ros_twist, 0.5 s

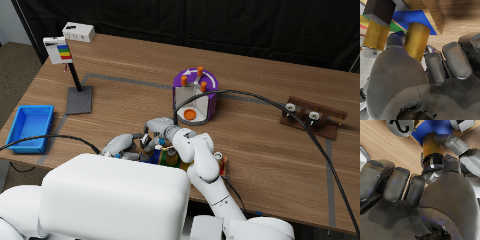R 419 113 102, -9 42 -90, -98 -21 0, 40, tips -23 -131 245, -20 -184 246, -3 -139 141, 17 -141 135, 35 -148 125. L 419 116 51, 25 -62 -74, 93 38 0, 37, tips -62 142 224, -62 192 226, -30 149 127, -9 151 124, 10 157 116. Camera -168 -104 1093, 58 10 -81, 17 -98 0

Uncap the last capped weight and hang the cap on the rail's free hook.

right_twist: {linear: {x: -0.002, y: -0.002, z: 0.031}, angular: {x: 0.00, y: 0.01, z: 0.00}}
right_gripper: {position: 0.000}
right_thumb: {thumb_x: 0.000, thumb_y: 0.000, thumb_z: 0.000}
right_index: {index_x: 0.000, index_y: 0.000, index_z: 0.000}
right_middle: {middle_x: 0.000, middle_y: 0.000, middle_z: 0.000}
right_ring: {ring_x: 0.000, ring_y: 0.000, ring_z: 0.000}
right_little: {little_x: 0.000, little_y: 0.000, little_z: 0.000}
left_twist: {linear: {x: -0.002, y: -0.003, z: 0.002}, angular: {x: 0.00, y: 0.01, z: 0.00}}
left_gripper: {position: 0.000}
left_thumb: {thumb_x: 0.000, thumb_y: 0.000, thumb_z: 0.000}
left_index: {index_x: 0.000, index_y: 0.000, index_z: 0.000}
left_middle: {middle_x: 0.000, middle_y: 0.000, middle_z: 0.000}
left_ring: {ring_x: 0.000, ring_y: 0.000, ring_z: 0.000}
left_little: {little_x: 0.000, little_y: 0.000, little_z: 0.000}
